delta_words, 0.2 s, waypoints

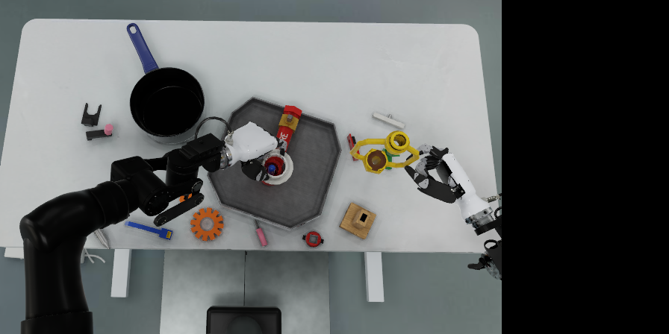R 310 850 220, -94 -26 24, 25 0 97, 10, tips -54 122 195, -56 170 188, -64 128 153, -84 130 144, -104 131 134. L 52 960 244, 59 70 -39, 58 -3 82, 53, tips 39 116 194, 41 191 192, 56 131 159, 76 134 150, 96 137 141. Camera 993, 0 97 24, 100 0 0

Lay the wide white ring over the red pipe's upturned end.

R right 0 cw 1 close 10t500500500i500499500 L left 1 down 1 near 1 tipaway 0 close 45t500499500i500500500
